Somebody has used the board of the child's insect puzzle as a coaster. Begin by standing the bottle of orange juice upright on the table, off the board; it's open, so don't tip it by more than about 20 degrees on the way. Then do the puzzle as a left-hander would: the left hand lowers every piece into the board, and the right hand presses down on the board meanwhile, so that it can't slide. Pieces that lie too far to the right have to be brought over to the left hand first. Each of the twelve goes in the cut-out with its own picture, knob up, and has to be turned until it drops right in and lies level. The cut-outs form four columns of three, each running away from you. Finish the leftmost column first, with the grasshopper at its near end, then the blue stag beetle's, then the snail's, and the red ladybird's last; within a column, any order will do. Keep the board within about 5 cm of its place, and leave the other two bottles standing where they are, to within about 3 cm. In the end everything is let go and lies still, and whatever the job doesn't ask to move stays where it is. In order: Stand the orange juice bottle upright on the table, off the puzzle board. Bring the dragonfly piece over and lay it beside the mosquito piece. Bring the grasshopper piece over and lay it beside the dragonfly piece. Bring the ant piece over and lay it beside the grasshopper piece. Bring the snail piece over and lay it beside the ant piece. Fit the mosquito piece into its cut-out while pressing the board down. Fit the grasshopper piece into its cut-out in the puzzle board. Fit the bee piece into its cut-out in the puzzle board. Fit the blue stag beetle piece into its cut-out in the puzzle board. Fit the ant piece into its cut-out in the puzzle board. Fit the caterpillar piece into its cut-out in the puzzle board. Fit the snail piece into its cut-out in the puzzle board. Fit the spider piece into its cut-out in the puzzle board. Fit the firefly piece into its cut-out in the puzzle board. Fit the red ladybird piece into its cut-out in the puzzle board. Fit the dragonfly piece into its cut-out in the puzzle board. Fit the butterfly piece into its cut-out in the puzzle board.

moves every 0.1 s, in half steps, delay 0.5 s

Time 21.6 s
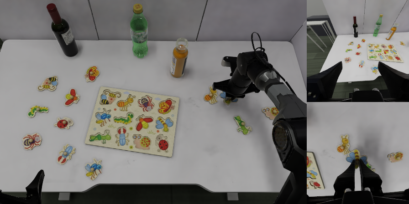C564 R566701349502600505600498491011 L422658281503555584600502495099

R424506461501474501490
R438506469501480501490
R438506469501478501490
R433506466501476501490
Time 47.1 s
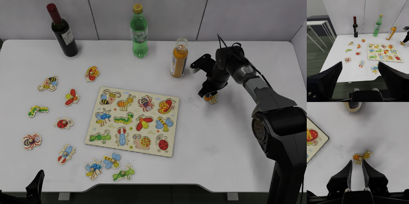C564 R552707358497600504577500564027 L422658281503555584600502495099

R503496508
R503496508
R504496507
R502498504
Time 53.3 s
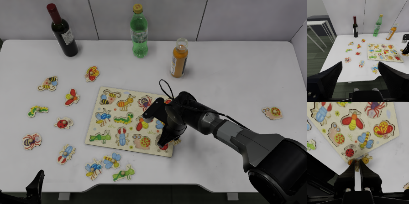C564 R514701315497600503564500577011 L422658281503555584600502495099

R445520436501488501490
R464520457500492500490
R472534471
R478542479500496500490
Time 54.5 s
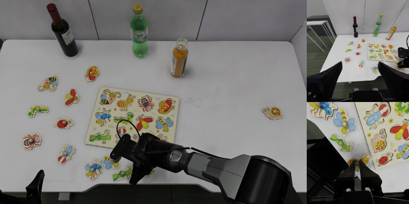C564 R493707293495600503551500586011 L421658281503555584600502495099

R500532494
R501528496
R503522494
R503518494
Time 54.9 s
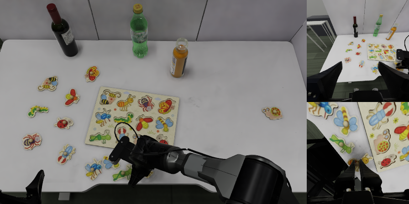C564 R493710292495600503551500586011 L421658281503555584600502495099

R503516494
R503514494
R503514494
R501512496
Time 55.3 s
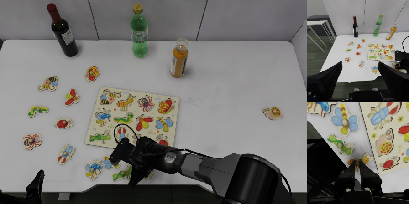C564 R492712292495600503551500586011 L421658281503555584600502495099

R501508499
hold
hold
hold
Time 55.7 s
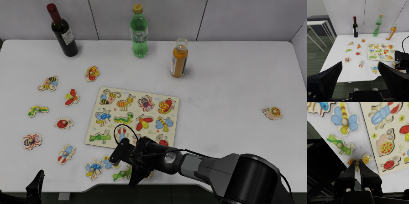C564 R492713292495600503551500586011 L421658281503555584600502495099

hold
R500500500500502500517
R500500500500502500517
R500492500500500500513
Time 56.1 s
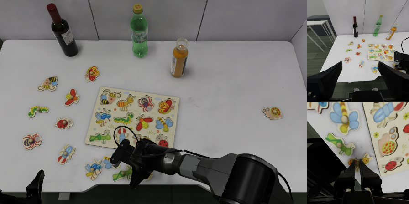C564 R493714291495600503550500586011 L421658281503555584600502495099

R500482500
R501452499
R500424500
R524424512
R552442524503498500500
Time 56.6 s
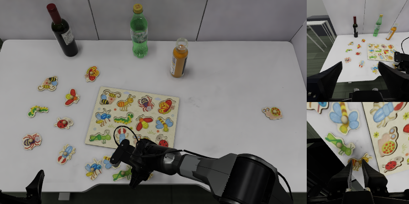C564 R493714291495600503551500586026 L421658281503555584600502495099

R567462531
R580478535501496496500
R584486536500496494500
R589492537501496496500
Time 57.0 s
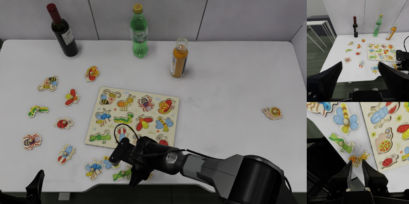C564 R493709291495600503551500586027 L421658281503555584600502495099

R563492527
R562492528
R564492534501498499500
R576492539
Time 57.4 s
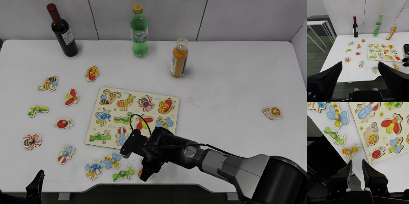C564 R502703296495600504550499586027 L421658281503555584600502495099

R557492530
R557492530503500500500
R564492534504502498500
R577494538
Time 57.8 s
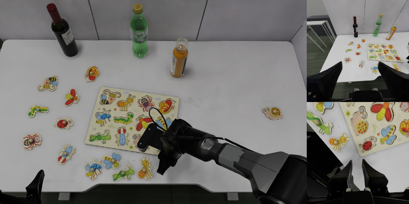C564 R514703300498600503550499587027 L421658281503555584600502495099

R559494528
R559494528503502500500
R564492534501504499500
R579492539
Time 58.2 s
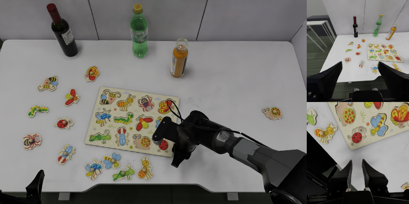C564 R525703305499600502551499586027 L421658281503555584600502495099

R559492528
R560492527501502499500
R567494528501504499500
R581494533500504497500
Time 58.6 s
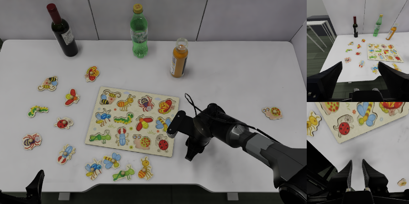C564 R535703309499600502553498585027 L421658281503555584600502495099

R561492525
R562492528500502497500
R567492534
R580494538500502497500
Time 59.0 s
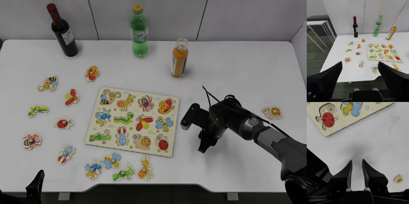C564 R545703315500600502555498584027 L421658281503555584600502495099

R561496525
R560496524
R567496528497500497500
R580494535
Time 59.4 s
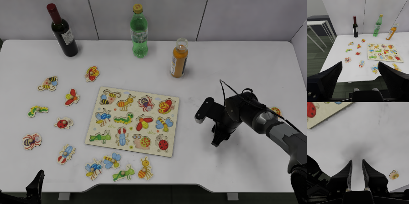C564 R556702319500600503557497582027 L421658281503555584600502495099

R560496524
R561496523
R569496527
R581494533496498499500
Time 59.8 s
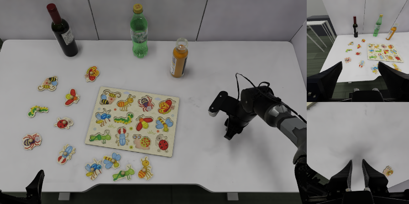C564 R566702324501600504558497581027 L421658281503555584600502495099

R561494523
R560494521
R566496524496496499500
R579496531496494499500
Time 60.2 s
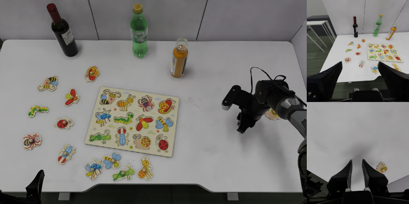C564 R577702329501600503559497581027 L421658281503555584600502495099

R560496521
R556498520497494500500
R554502518497494500500
R553504520497492500500
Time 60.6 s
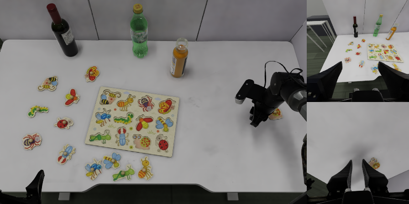C564 R587702334502600502559497581027 L421658281503555584600502495099

R548502516497494500500
R540502513
R528498508
R521502504
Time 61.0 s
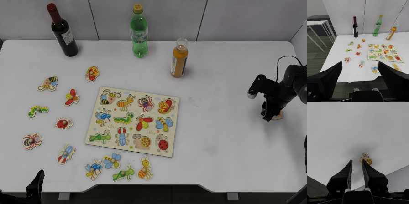C564 R598703338502600502557497582027 L421658281503555584600502495099

R517506502
R514508502497498500500
R514510505
R514508505
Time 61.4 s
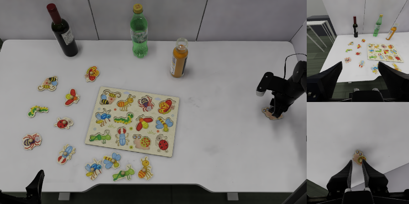C564 R605704342502600501555498584027 L421658281503555584600502495099

R517508505500496500500
R514504505
R510500504
R507496504
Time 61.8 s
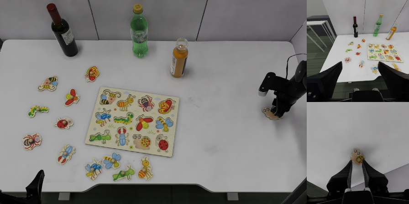C564 R607706342502600500554499584027 L421658281503555584600502495099

R506494506
R506494506
R506494506
R506496503
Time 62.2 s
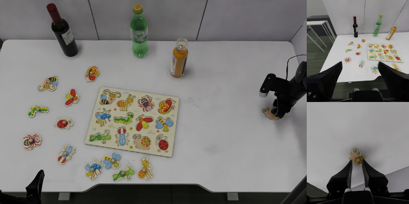C564 R608708342501600499553500585027 L421658281503555584600502495099

hold
hold
hold
hold
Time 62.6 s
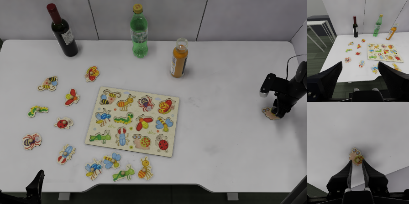C564 R609708343502600500553500585027 L421658281503555584600502495099

hold
R503514497
R506532494
R506540494
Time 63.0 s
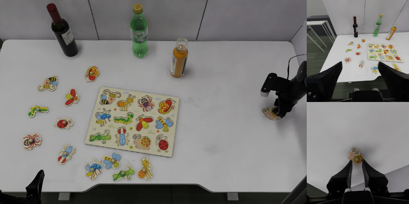C564 R609707343502600500553499585027 L421658281503555584600502495099

R501544493
R500534494
R500524494
R500514494
R498508493
R498506493
R498506493
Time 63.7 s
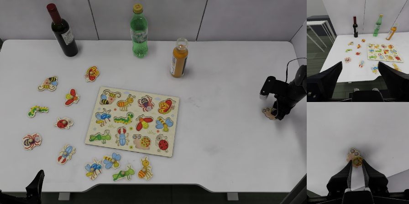C564 R610713343502600500553499585027 L421658281503555584600502495099

R498504496499498501493
R500502497500498500493
R499502499500500500476
R500502500500500500479
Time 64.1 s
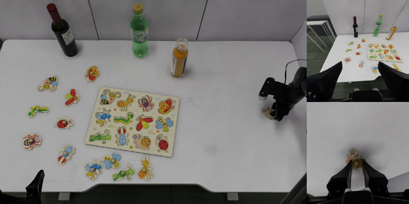C564 R610714343502600501553499585027 L421658281503555584600502495099

R499496499500500500490
R499488499500500500490
R499472499500500500490
R499458499
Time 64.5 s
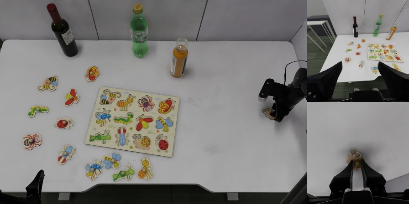C564 R610715342502600500552499585016 L421658281503555584600502495099

R500460500
R500468503
R499480504
R499484504
R499484504
R500486503
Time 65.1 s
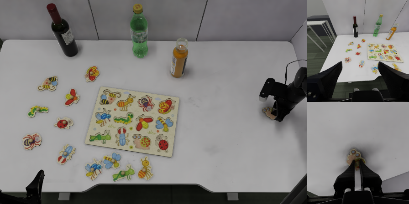C564 R610713342502600500552499585011 L421658281503555584600502495099

R500490503
R500496503
hold
hold
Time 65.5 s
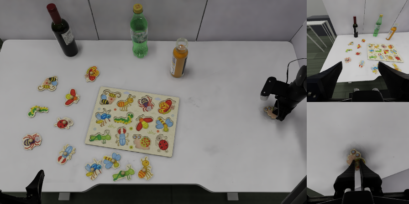C564 R610711342502600500552499585011 L421658281503555584600502495099

hold
hold
R497484497 L510512504497506497460
R496468496497502500490 L517526508494514497460
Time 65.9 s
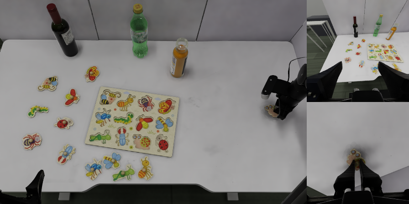C564 R610709342502600501552498585011 L421658281503555584600502495099

R470462485499506501490 L527542512487520496460
R446464473500510500490 L534550516482522496461
R431472468500512500490 L534548516479520496474
R424488461499512501490 L530544515476516499489
R423498462499514501490 L530540512474514498500
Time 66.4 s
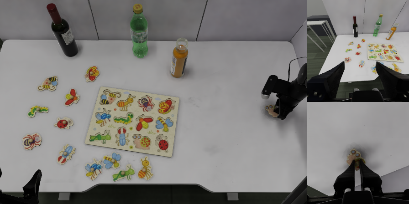C564 R610708342502600500552499585011 L422658281504555583600502494076

R420504460500514500490 L529540511473514499500
R443506476503510500490 L523528508482510499500
R443506476503508500490 L520528508480508500500
R437506473503508500490 L516530510479506505500
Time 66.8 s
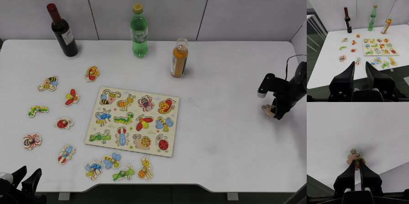C564 R603702338502600500555499583011 L426665283514563577598500482029

R426506465503510500490 L519534509472508506500
R444504475503508500490 L513526507480504506500
R444504475503506500490 L514524508480504506500
R437504470 L517524508479506505500
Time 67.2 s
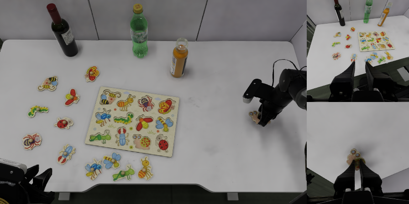C564 R591701332501600499560500580011 L431671284520572567597497475028

R424506464500504500490 L521528509475506506500
R443506473 L516518510483506506500
R444506475 L519518509482504505500
R437504470 L521522509480504506500
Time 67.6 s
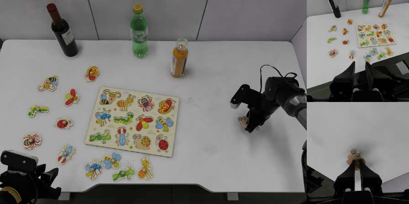C564 R581701327501600499562500578011 L433675285519580556596497472028

R424504464 L524528512476504508500
R443506473 L519518509485504505500
R444506472 L517520511483504506500
R438506469504500501490 L520526511479504508500
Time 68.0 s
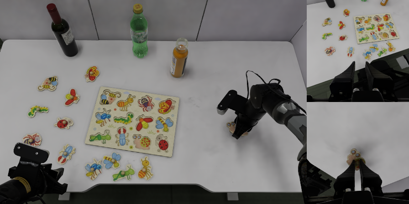C564 R570701322502600498563500578011 L435680286517588545595497469028

R424504464 L526532514475506509500
R443504473 L521522509483504506500
R443504473501500501490 L527526509483504506500
R437506468 L530534509479504508500
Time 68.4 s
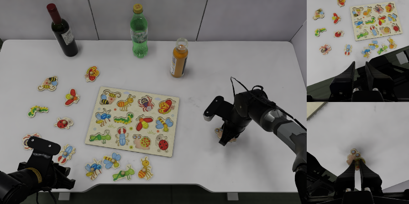C564 R560701317502600498563500578011 L438684287514593534595497468028

R424506461500498503490 L533544512476502510500
R443506470 L526532511483500506500
R443504470 L529536511485500507500
R436506466501500501490 L531546513483500509500
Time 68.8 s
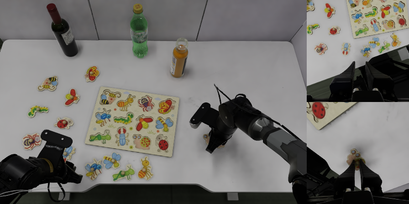C564 R550701312502600499562499579011 L441689288510597523594498466028

R421506461 L539556515480500509500
R441506472 L529542513486500506500
R440510473499502501490 L520534508492500503500
R434516471 L516532504493500502500
